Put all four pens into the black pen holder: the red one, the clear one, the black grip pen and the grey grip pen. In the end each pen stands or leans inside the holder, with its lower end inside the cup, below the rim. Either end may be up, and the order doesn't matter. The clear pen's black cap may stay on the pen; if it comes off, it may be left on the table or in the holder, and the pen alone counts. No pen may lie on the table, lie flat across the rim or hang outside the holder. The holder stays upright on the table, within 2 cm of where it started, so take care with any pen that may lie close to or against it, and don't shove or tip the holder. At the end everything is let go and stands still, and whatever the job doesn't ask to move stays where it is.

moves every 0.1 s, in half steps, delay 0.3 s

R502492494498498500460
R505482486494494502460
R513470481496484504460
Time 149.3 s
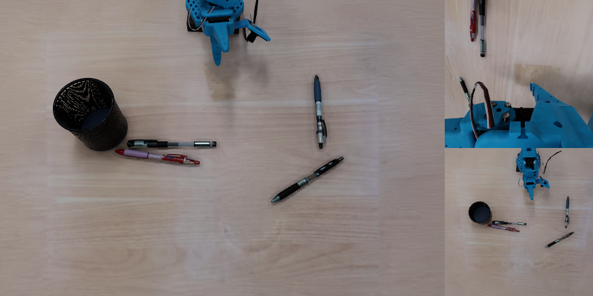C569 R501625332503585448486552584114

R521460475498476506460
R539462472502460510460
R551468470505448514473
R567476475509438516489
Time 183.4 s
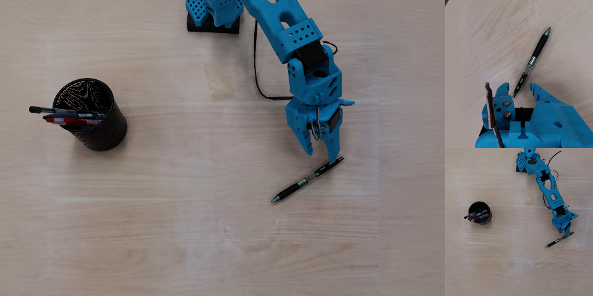C569 R541625291523588457422542546028

hold
hold
hold
R500512496
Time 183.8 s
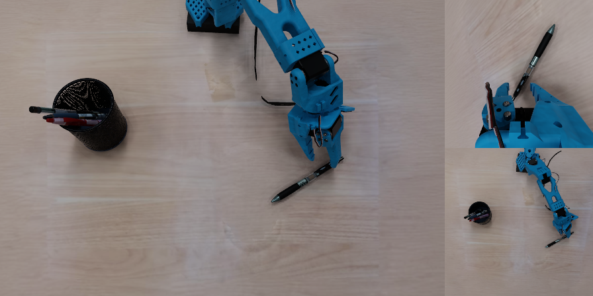C569 R542627290523587457421543545028

R502524492
R504530490
R504530490
R502522494502500502500
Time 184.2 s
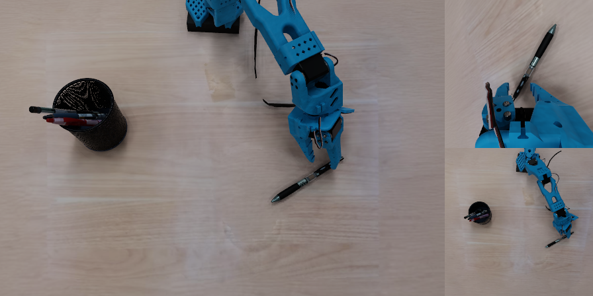C569 R542629290523587457421542544028

R500514498
R500506500
R498504502
hold
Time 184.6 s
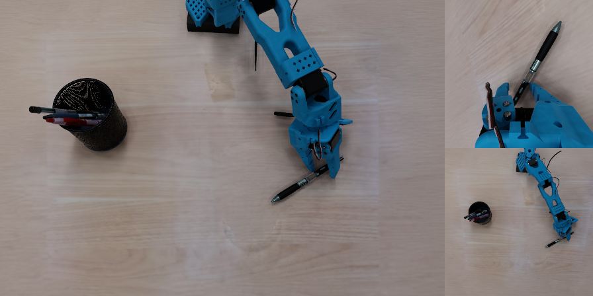C569 R543634288523587456421543544028

hold
R498506500
R498510502
R498510502
R498508502
R498508504
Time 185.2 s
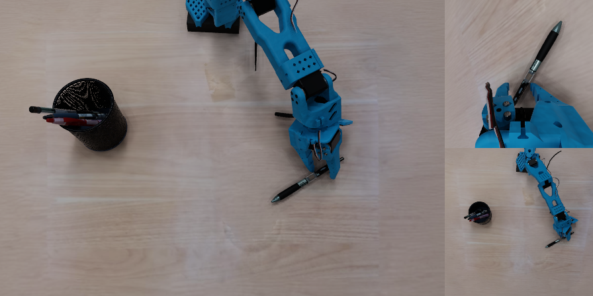C569 R543634288523587456421543544028

R496510504
R496508502
R498508504
R498508502
R498506502
R498504502
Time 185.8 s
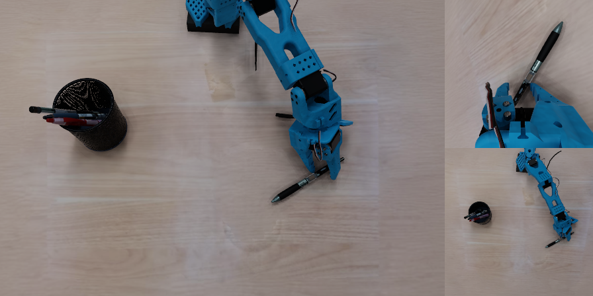C569 R543634287524586456421544543028

R498504502
R498504502
R498504502
R498504502
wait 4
R500502502502500500472
R500502502502500500472
R498502500502500500484
R500500500500500500491
R500500498500500500491
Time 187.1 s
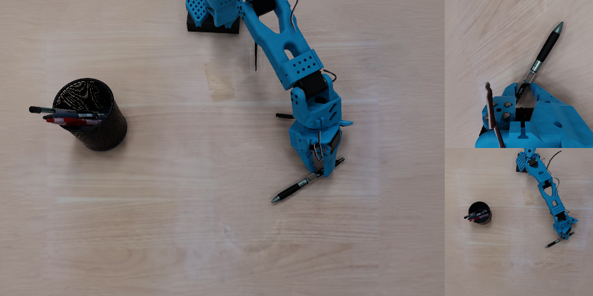C569 R543634287524586456421544543010

R500500500500500500491
hold
hold
hold
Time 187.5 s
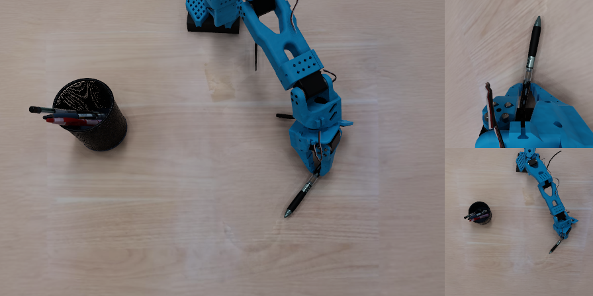C569 R543634287524586455421544543010

hold
R490482496500508498491
R478464493502514496491
R459430480499534486491
R438398457489556473491
R422382444479566467491
R412382446476572463491
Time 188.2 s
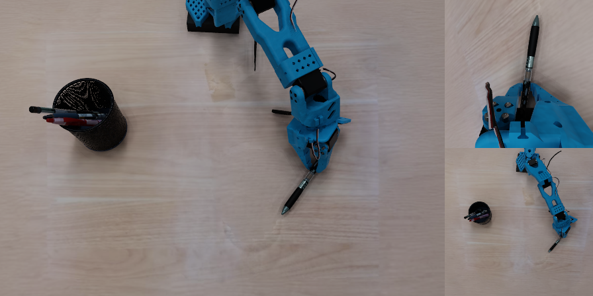C569 R539633289520589460426541554009

R402392455476572463491
R398396463476572463491
R395400475476572463491
R393400483470570463492
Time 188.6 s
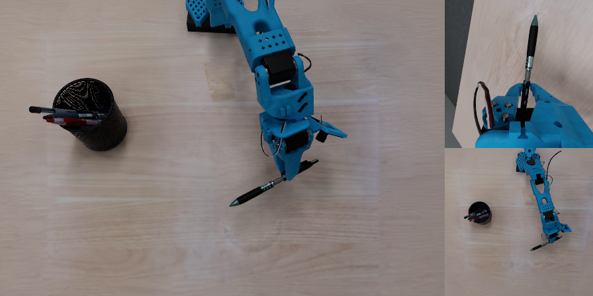C569 R524616280516582444465557574009

R392400493468570462492
R390402503466568462492
R389406515466568462492
R391408525464568462492
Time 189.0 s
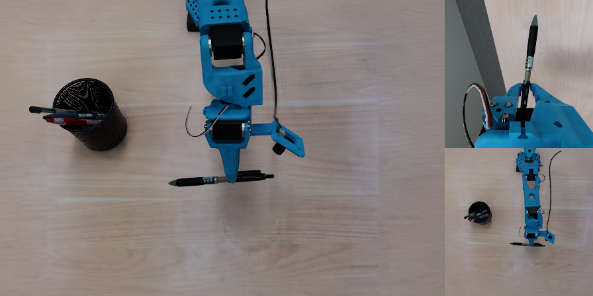C569 R503602276503573431521567572009

R392418537464566462492
R396426547466566464492
R399434555464566464492
R403442562462566464492
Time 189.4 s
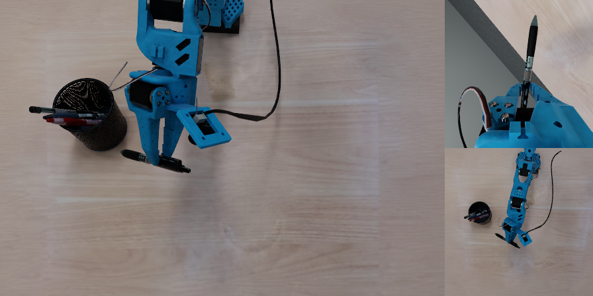C569 R478587280482560422573562531009

R411456572464566464492
R414472576466566464492
R431494573473558469492
R447510568479550473492
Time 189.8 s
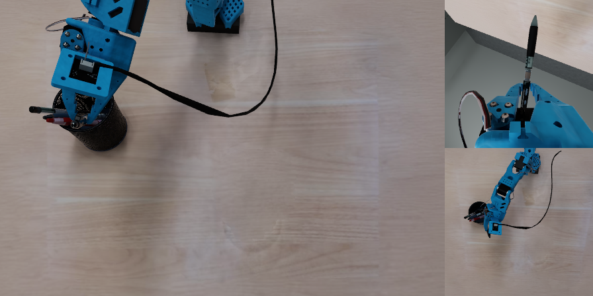C569 R461582290464555424590541487009

R468506547485532483492
R483496529488518493492
R493484514490510500492
R498476508490504504492
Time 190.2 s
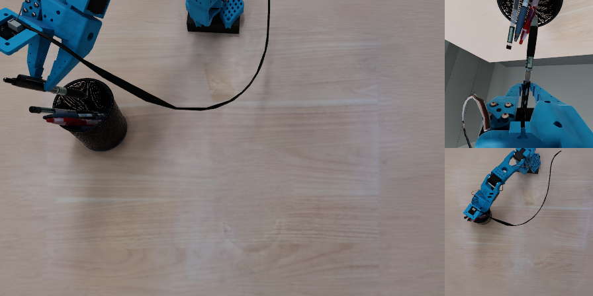C569 R448587303451558435585515449009

R498474504490502506492
R498472504490502506492
R498472504490502506492
R498474504490502506492
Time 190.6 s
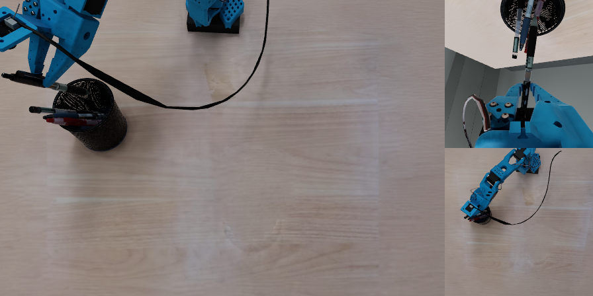C569 R446589305450560438583512445009

R500482504494502504492
R500488502
R500494500
R500494500
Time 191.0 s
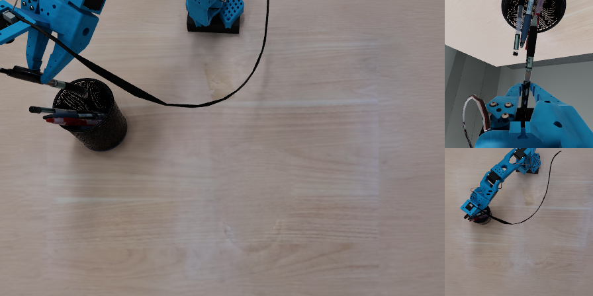C569 R446587305449558437582511444009

R500496500
hold
hold
hold
R500512500
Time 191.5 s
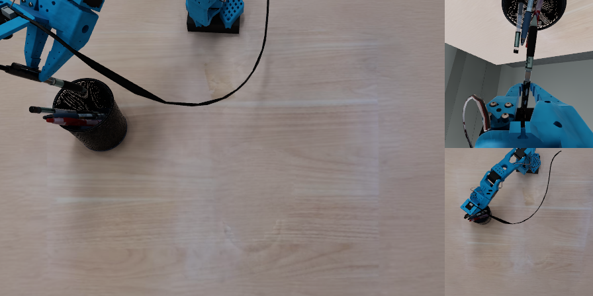C569 R446586305448557436582511444009

R502524500
R506552502
R510568502502498498492
R514572507
R516568509
R516554507
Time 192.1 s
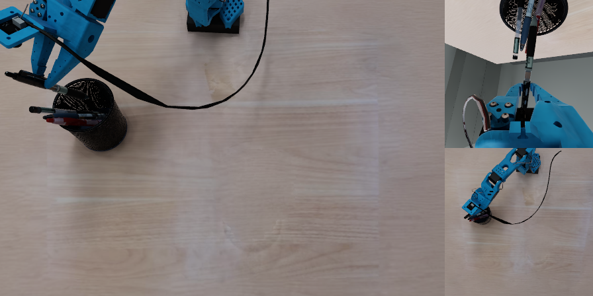C569 R446592305447554435582511443009

R516544507504496498492
R512530505
R510522502
R506512500
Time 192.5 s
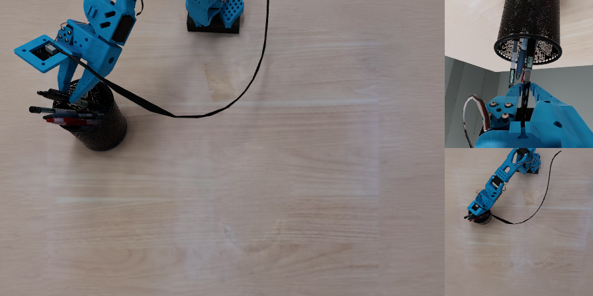C569 R448604307447555435582511443009

R504508500
R504506500
R504506498
R504506498
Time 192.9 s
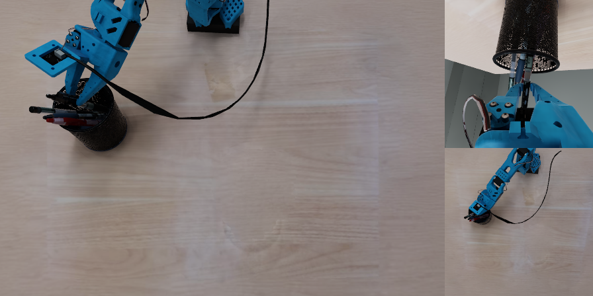C569 R449606308447555435582511443009

R506506500
R504506500
hold
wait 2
R502494500500500500522
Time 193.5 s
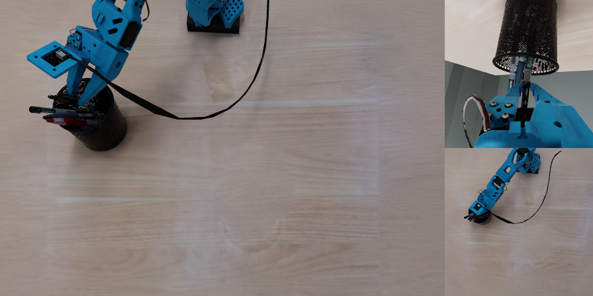C569 R449607308448556436582511443009

R504486502500500498522
R512474511502500498517
R517466517504498498500
R525454529504498498500
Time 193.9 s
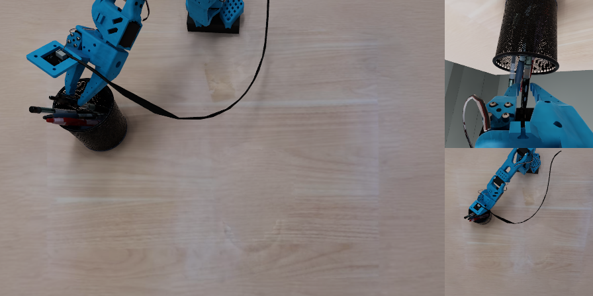C569 R449606309448556436582511443026

R534452542506500494500
R544460550508500492500
R551472558510498492500
R538484544508498494500
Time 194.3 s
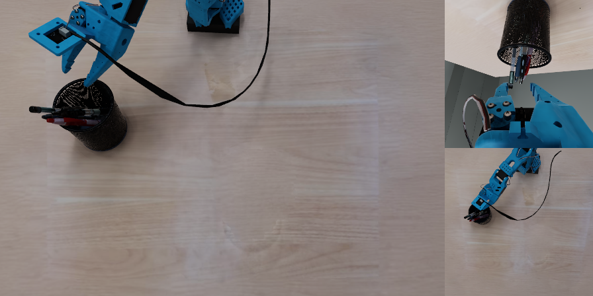C569 R454600314450561438582511444029

R525494527504500496500
R513500515
R504502504
R502504502
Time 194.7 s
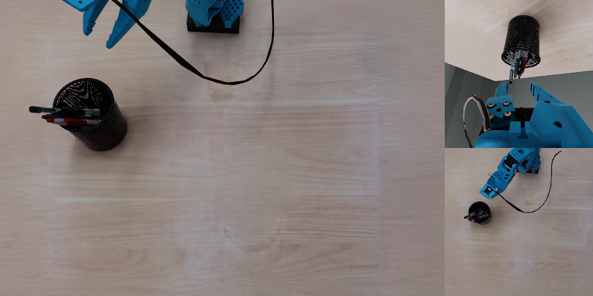C569 R462594323453566441583510445029

R502504502
R502504502
hold
hold
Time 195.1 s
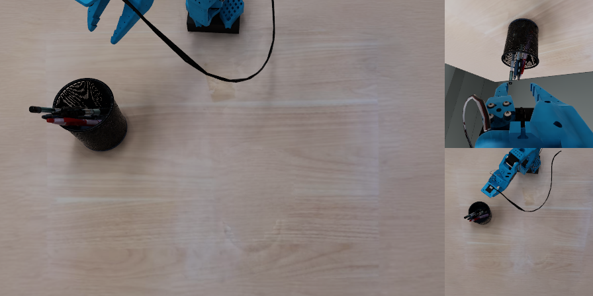C569 R463594324454566441583510445029

hold
hold
hold
hold
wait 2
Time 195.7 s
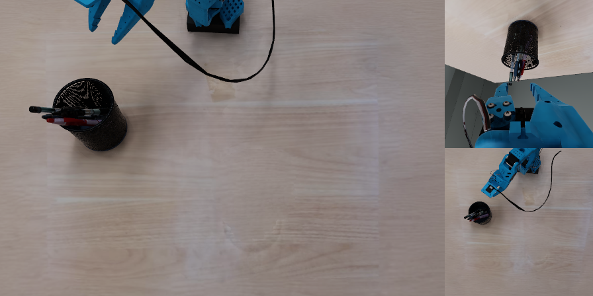C569 R463594324454567442583510446029

hold
hold
hold
hold
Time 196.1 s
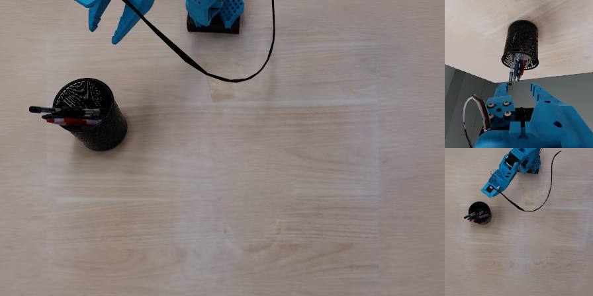C569 R463594324454567442583510446029

done
